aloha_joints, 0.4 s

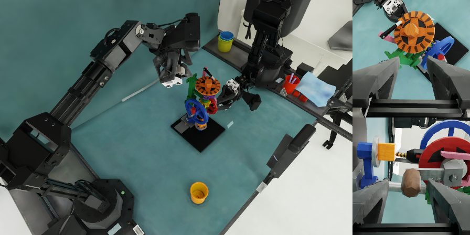R joints 2 23 67 3 -89 -97, -4 -88 97, 1 100 -1, -12 1 99, 42. L joints 11 -15 -2 -20 71 63, 9 76 381, -21 -62 -76, -67 66 -36, 31. Camera -332 450 824, 43 -42 -80, -69 -72 0
[0.198, -0.266, -0.029, -0.349, 1.235, 1.097, 0.46, 0.041, 0.402, 1.171, 0.046, -1.560, -1.690, 0.63]

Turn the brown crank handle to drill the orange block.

[0.198, -0.266, -0.029, -0.349, 1.235, 1.097, 0.45, 0.032, 0.408, 1.134, 0.041, -1.548, -1.692, 0.59]
